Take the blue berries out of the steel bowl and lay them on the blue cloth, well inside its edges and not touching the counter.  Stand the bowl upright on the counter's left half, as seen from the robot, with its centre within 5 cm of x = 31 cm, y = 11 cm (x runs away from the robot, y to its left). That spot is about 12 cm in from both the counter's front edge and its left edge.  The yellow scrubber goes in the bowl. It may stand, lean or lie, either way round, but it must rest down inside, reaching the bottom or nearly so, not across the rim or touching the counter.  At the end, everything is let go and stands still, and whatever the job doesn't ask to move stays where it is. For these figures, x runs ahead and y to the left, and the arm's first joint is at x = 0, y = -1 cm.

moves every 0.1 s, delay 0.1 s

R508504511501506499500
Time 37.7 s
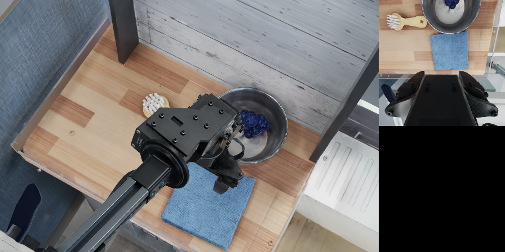C568 R504661300493600501414493551052

R515506524505513498500
R520510531506516498500
R521510532506517498500
R515507524504512499500
R515509523504512498500
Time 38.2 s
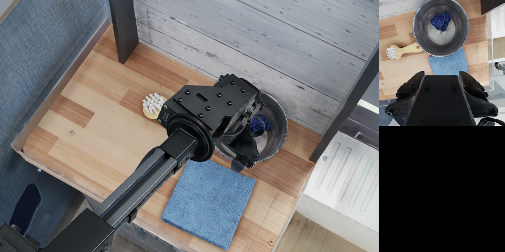C568 R512665311497600506427493568052

R518511529506515498500
R514509524505511498500
R511511519504510499500
R510511520504511498500
R510512519504510498500
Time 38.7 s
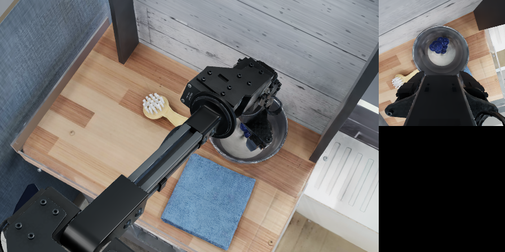C568 R519671320502599511443492582052

R508509515504508499500
R506509511503507499500
R504507509503506499500
R503507508503505499500
R503505507503504499500
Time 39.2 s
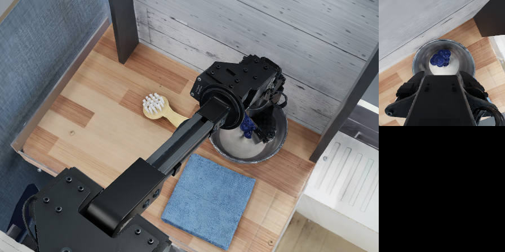C568 R522676324504599513451491587052

R503504507503504499500
R502505507503505499500
R502505507503505499500
R501503506503503499500
R501500505
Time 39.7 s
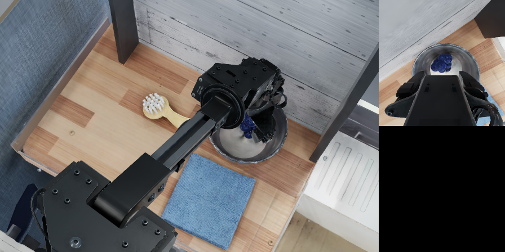C568 R523679326506599515455490589052

R500499504
R501499503
R501498503
R501499503
R500499502
R500499502
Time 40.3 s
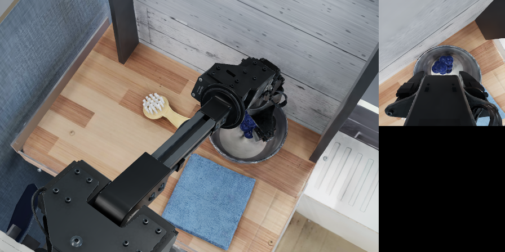C568 R523679326507599516456489589052

hold
hold
R500507500
R499516500
R499521500
R498523499
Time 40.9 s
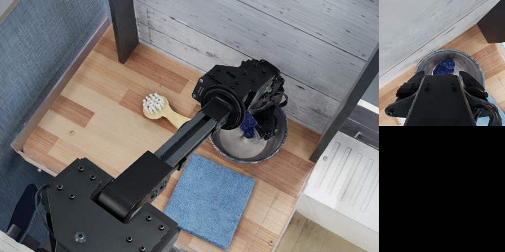C568 R524683328509598518456488589052

R499519500
R499516500
R500512500
R500509500
R500505500499500501460
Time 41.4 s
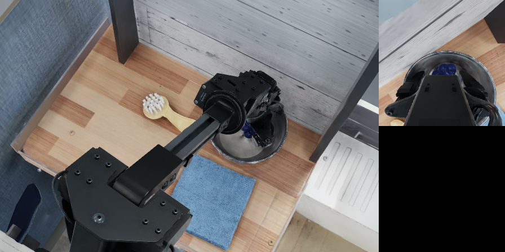C568 R524690328508598517456489589052

R499503499499500500460
R499502499499499500460
R499501499500500501461
R499501500500500501461
R500493500
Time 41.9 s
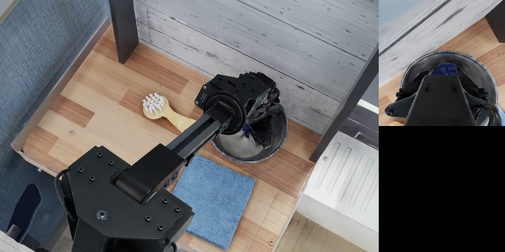C568 R524690328508598516456489589040

R499486499
R499475498
R499466498
R500461499
R500462498
R501476499
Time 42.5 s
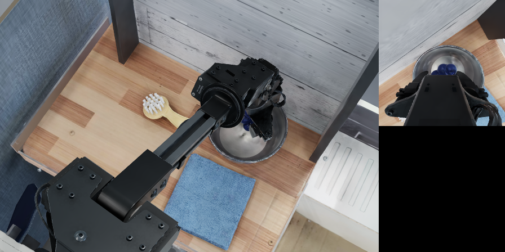C568 R522677327506599515455489589040

R501489500
R501497499
R500498499
R500498499
R501498498
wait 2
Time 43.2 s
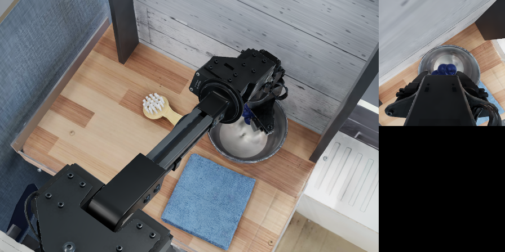C568 R523675327507598516455488589040

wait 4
R493501489500505500490
R487501477500510500490
R483500470500512499490
R483499469500513499490
R484499472500511499490
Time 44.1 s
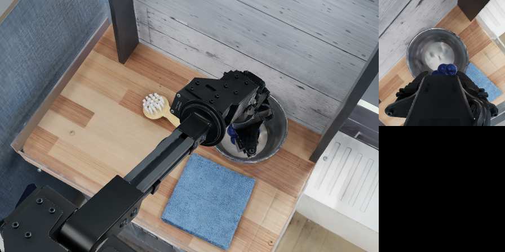C568 R516675316508599514473489596040

R485502472501511498490
R483505471501512499490
R483505473500511500490
R488512481500510499490
R492519487501509499490
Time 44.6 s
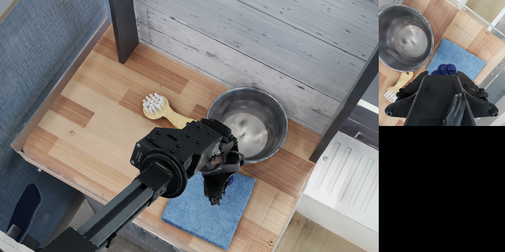C568 R509677303512599512495489599040

R493520490500507499490
R495514493499504499490
R497513497500502500490
R498513500500502500490
R498513499
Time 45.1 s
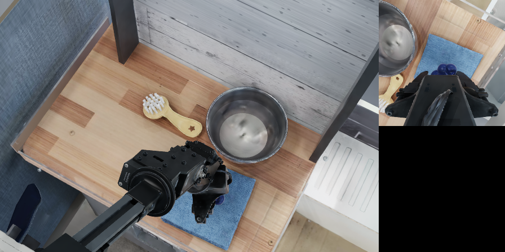C568 R507684300515598512506487599040

R499511500499501500490
R499508500
R499509500
R499509500
R498510500
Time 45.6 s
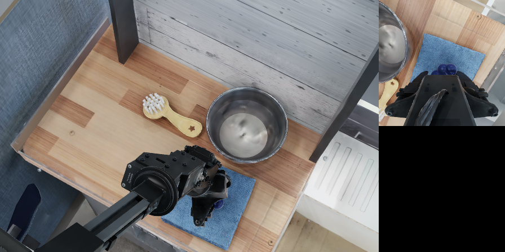C568 R507688300515598511507488599040

R498507500
R499504500500499500514
R499502500500499500512
R499502500500499500511
R499502500
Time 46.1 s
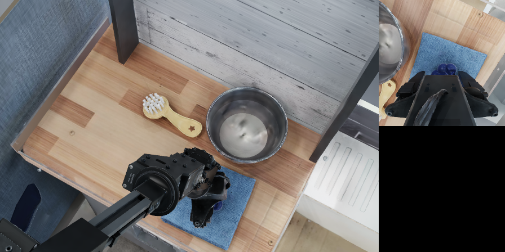C568 R507689300515598511507488599051

R499503500
hold
hold
hold
hold
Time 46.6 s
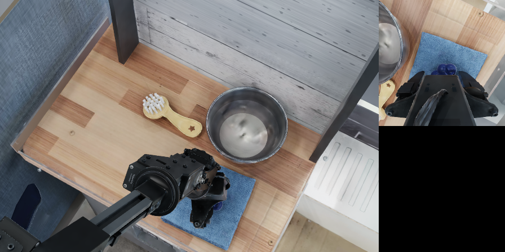C568 R507689300515598511507488599051

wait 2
R497485498
R495469497
R491463513500508503500
R487465529499515506500
R487478539500513506485
R488492538500511506485
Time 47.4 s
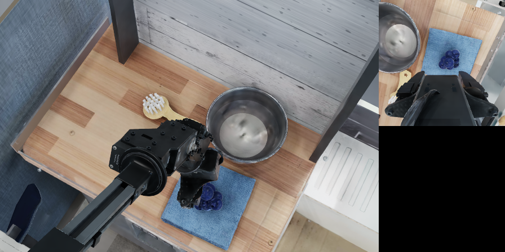C568 R503676308511599507522491597045

R488500533498511507491
R489500532498510506500
R490502530498509505500
R491502526499508504500
R493502520499506504500
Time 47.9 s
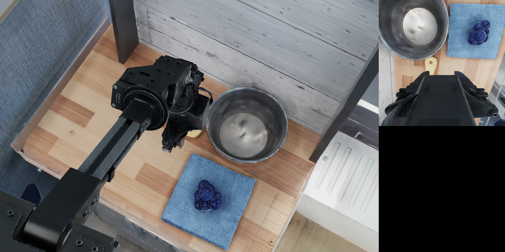C568 R498677323503600504540495591037

R495500513499504503500
R496503510499504503500
R497505508500504503500
R497506507500504502500
R498504506500503502500
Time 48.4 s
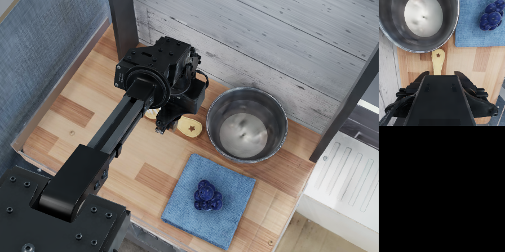C568 R497679328499600502546498589037

R498504507500503502500
R498503507500503501500
R497503506500503502500
R498502505
R499500503
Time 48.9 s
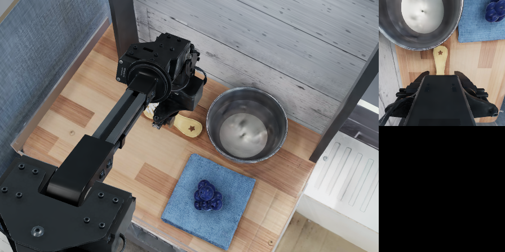C568 R496681330497600502549500587037

R499499502
R499498502
R499498502
R499498502
hold
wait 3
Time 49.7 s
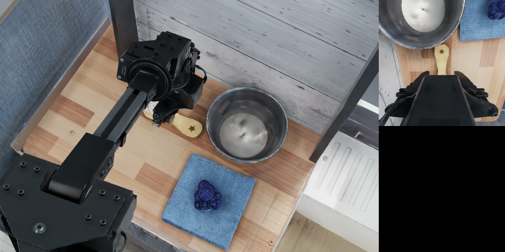C568 R496681331497600503550499587037

R500511499
R499522497
R498525498
R498524498
R498518499
R499514498
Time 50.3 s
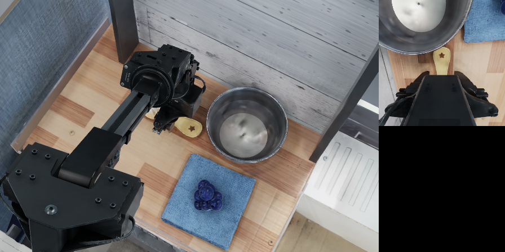C568 R496690331496600503550500586037

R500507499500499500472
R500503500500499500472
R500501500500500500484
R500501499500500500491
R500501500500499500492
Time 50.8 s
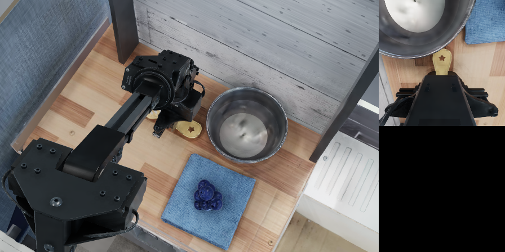C568 R496692331496600502551500586017

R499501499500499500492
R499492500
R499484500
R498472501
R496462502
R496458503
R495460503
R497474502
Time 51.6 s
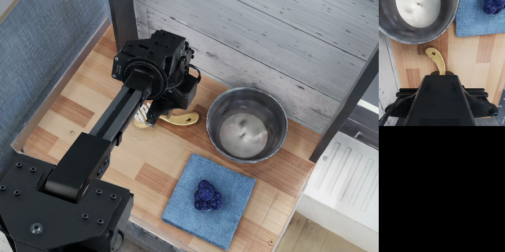C568 R493677330495600501550502586007

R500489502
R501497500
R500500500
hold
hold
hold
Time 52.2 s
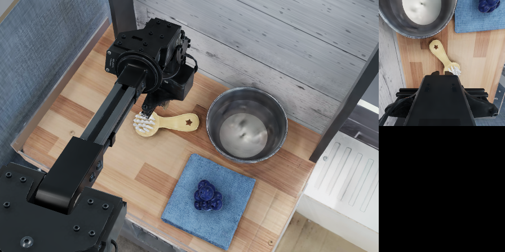C568 R493675331495600502550501587007

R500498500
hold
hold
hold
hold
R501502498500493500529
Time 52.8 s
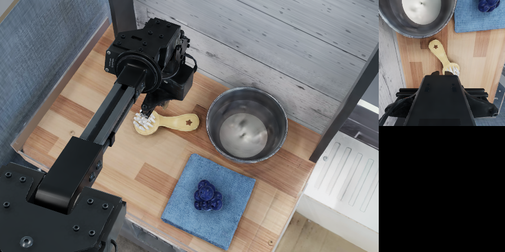C568 R492675331495600502550501586007

R503504496500486500529
R504505496500484500517
R504506495500485500500
R504507495500485500500
R505507494500485500500
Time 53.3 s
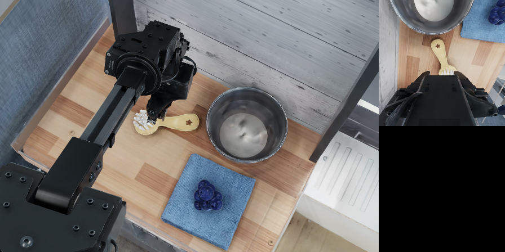C568 R492676330495600501523501597035

R506508495500485500500
R506508496500486500500
R505508497500486500500
R504510497500485500500
R503518497500492500500
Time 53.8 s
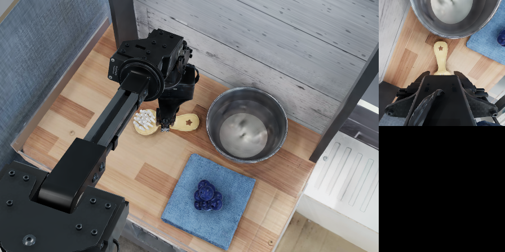C568 R493679329495600500494499600035

R502525498
R502526497
R501524497
R501518497
R502513498
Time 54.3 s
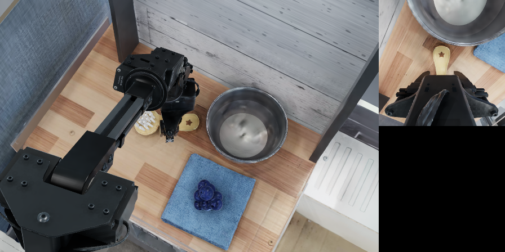C568 R493690328495600500493500600035

R502508499499499500473
R501504498499500500473
R501502499500500500485
R502502499500500500492
R502502499500500500493
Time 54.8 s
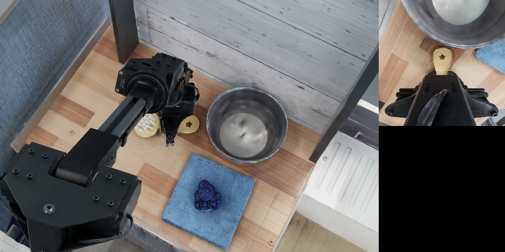C568 R493691328495600500493500600016

R502501499500500500493
R501493499
R501484499
R501471500
R501462501
R502459502
R502460502
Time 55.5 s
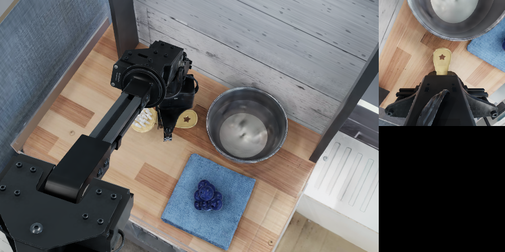C568 R493680327494600498492502600016

R502476501
R502490501
R502497500
R502498500
R502498500
R502498500
R501498500
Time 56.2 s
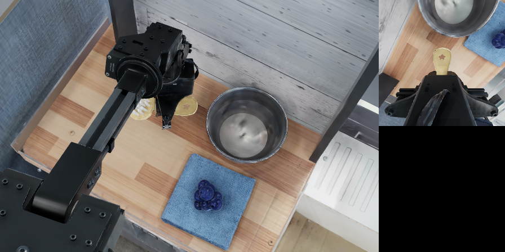C568 R493674328494600499492500600016

hold
hold
hold
R514499498500502497490
R527499496500504495490
R536500495500506493490
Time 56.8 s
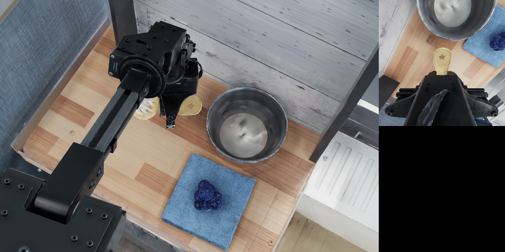C568 R498673327497600499495500600015

R538500495500506493490
R536501495500505493490
R536505495500505493490
R537508495500505493490
R537509495500505493490
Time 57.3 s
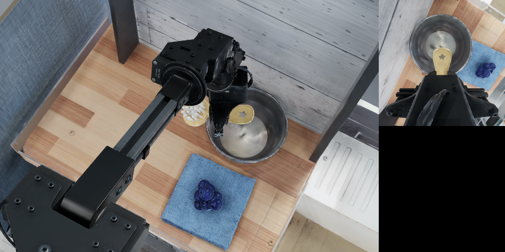C568 R515673324509600498504501600015

R525518497500505494490
R513524499500503496490
R505524499499501498490
R503518499
R501516499
